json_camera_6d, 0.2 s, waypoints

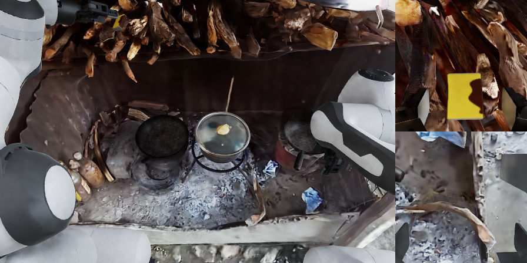R 395 94 766, 1 67 74, -7 74 -67, 85. L -268 -340 703, 61 -21 76, 79 9 -60, 60. Camera 1099, 0 -64 -76
{"right": {"position": [0.395, 0.094, 0.766], "rotation": [0.998, 0.043, -0.055, -0.068, 0.741, -0.668], "gripper": 0.085}, "left": {"position": [-0.268, -0.340, 0.703], "rotation": [-0.061, -0.973, -0.222, 0.792, 0.088, -0.605], "gripper": 0.060}}

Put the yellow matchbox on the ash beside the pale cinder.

{"right": {"position": [0.395, 0.094, 0.766], "rotation": [0.998, 0.043, -0.055, -0.068, 0.741, -0.668], "gripper": 0.085}, "left": {"position": [-0.259, -0.345, 0.718], "rotation": [-0.065, -0.975, -0.211, 0.798, 0.076, -0.598], "gripper": 0.060}}
